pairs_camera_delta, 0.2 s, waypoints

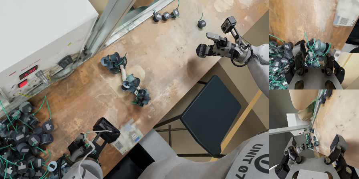R 260 -189 874, -96 -28 6, -3 27 96, 120. L -153 180 684, -21 -14 97, 71 66 25, 59. Camera 764, 40 -19 -90

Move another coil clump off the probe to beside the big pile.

R: position x=+1 y=+0 z=+1 rotation rx=-0.1 ry=-0.2 rz=+0.2 | L: position x=-5 y=+8 z=+0 rotation rx=-0.3 ry=+0.1 rz=+0.1 grip=-40
